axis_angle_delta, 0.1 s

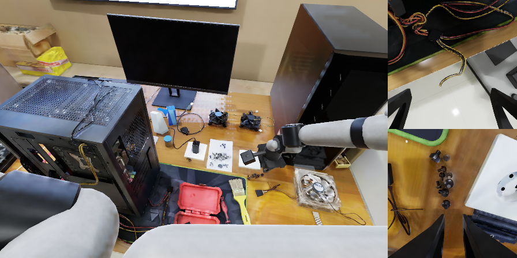R 476 -217 38, 1 0 -100, 99 15 1, 20. L 183 398 91, 42 -29 -86, -57 -82 0, 89. Base. Camera 64 57 678, 70 0 -72, 1 -100 0

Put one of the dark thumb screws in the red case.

right position: -0.1 0.1 0.0; rotation: 0.10 0.96 0.26 0.2; gripper: 2.0
left gripper: 9.0
base: 0.0 0.0 0.0
